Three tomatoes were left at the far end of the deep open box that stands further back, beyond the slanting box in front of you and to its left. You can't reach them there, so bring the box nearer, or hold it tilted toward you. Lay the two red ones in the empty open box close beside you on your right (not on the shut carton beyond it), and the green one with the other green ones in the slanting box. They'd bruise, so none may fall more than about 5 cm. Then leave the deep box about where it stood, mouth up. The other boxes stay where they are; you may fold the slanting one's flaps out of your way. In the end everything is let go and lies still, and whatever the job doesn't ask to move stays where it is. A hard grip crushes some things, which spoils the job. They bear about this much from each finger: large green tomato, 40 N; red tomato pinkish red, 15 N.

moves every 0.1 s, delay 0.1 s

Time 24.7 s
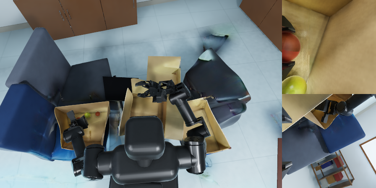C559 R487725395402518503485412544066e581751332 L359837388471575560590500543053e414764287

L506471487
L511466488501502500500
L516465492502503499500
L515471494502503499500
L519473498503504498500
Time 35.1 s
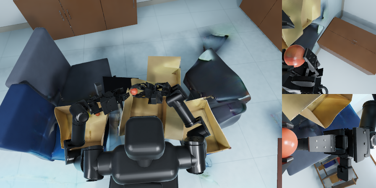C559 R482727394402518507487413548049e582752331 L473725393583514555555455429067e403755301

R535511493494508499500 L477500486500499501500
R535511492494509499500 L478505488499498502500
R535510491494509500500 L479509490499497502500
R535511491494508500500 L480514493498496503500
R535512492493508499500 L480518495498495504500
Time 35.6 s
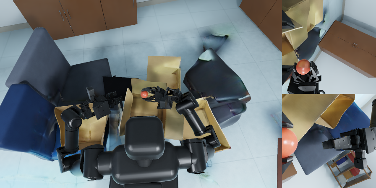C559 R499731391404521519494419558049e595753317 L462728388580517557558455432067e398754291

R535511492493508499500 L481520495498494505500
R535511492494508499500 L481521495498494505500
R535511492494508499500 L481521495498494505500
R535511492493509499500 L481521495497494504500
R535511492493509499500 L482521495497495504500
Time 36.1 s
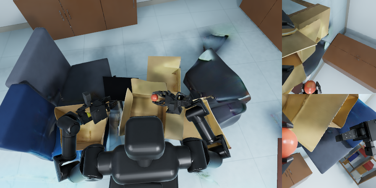C559 R515736388407524529501426567049e604751302 L452738385572525564568458440067e397754281

R535511491494508499500 L482521496498495504500
R535511491494508499500 L481521496498494505500
R535512492493508499500 L481521495498494505500
R535512492493508499500 L482520495498494504500
R535511492494509498500 L482521495497494504500
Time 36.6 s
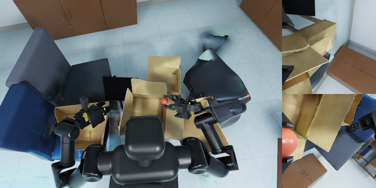C559 R532741385412529538510433574049e609748287 L442748383563534570577462449067e397753271

R535512492493510499500 L482521495497494504500
R534513493491511499500 L482520496498495505500
R534516494490512499500 L482520495498495504500
R533515494490513499500 L482521495497494504500
R533517495490514499500 L482521495497494504500
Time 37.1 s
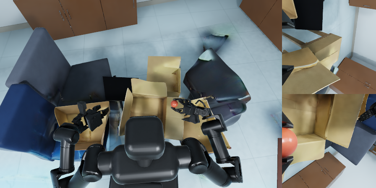C559 R549747383422538549523444579049e610746274 L432759381552541575585466459067e399752263

R532516495490514499500 L482521496498494505500
R532516495489514499500 L481521496498494505500
R532516495489514499500 L482521495497495504500
R532516495490513499500 L481521495497495504500e507502491
R532516495490513499500 L480522496497494504500e508503491
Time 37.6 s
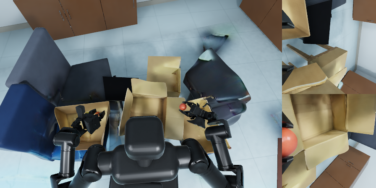C559 R565755381436549559542458581049e608744265 L423769379541548577591472470067e400751257

R533516495490514499500 L482522498497494504500
R533515495490514499500 L482522499498495504500
R532515495490513499500 L484523501498495503500
R532515495490513499500 L485525502497495503500
R530517496490513499500 L485524504498496503500
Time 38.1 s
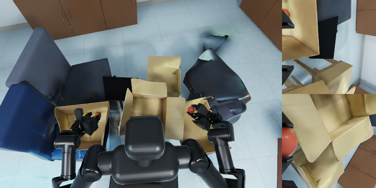C559 R581764380451561562560472575049e607743262 L413779379529554579595478480067e402752255

R528519497490513498500 L485523505498496503500
R523523499491511498500 L485523506498496503500
R519526501492510499500 L485522507498496503500
R515530502493510500500 L484522507498496503500
R513532503493509500500 L484522506498496503500
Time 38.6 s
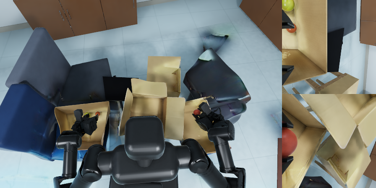C559 R593775379466572560574481564049e608743264 L405791381520558579598483488067e403753256

R511533502493509500500e503503510 L484523506498495503500
R511533503493509499500 L485523506498495503500e506507508
R511533502492508499500 L485523507498496502500
R511533503492508500500 L486522507499496502500
R512532504493509500500 L485522507499496503500
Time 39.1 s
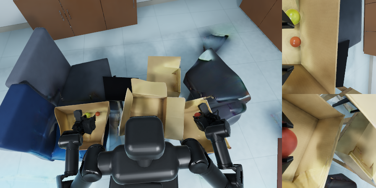C559 R599792380477580555584488553049e608745268 L396802384510562578599488496067e404755260

R512532504493509499500 L485523506498496503500
R512532504493509499500 L484523507498496503500
R511533503493509500500 L484523507498496503500
R511533503493509500500 L485523506498495503500
R511533503493509500500 L485523506498495503500
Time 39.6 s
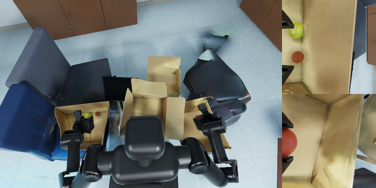C559 R606808381486587547591492540049e606750276 L387813387501564576600494504067e404757265

R508530504494507500500 L487521506498496502500
R504526503496506500500 L489517505499497502500
R503521502497505500500 L491513505499498502500
R501512501498502500500 L496508502
R501509502499501500500 L497505503500499501500e505504504
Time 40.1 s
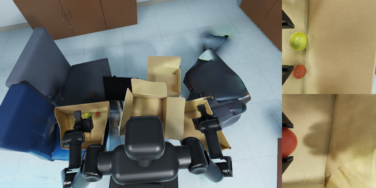C559 R609821382492591541595495531049e603754282 L381821389494566575599498510067e406759270

R501510501499502500500 L497506502e505504504
R501511500 L497506502500498500500
R500509501 L497504502
R500508501499501500500 L498503502
R500506501 L499503502
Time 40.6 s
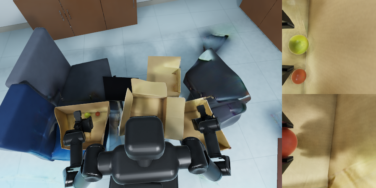C559 R609826382493591540596495529049e601755284 L379824389491566574599499512067e407760272

R500506501 L499504502499500501500
R501506501499501500500 L499503502
R500506501 L498503501
R500503501500501500518 L499502500
R500501501500501500518
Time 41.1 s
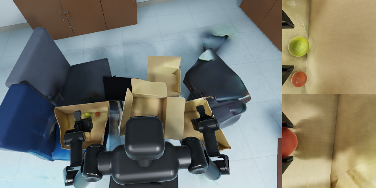C559 R609829382493592539596495528050e600756285 L378825390491567574599500512067e407760273

R501500500500500500513
hold
hold
hold
hold
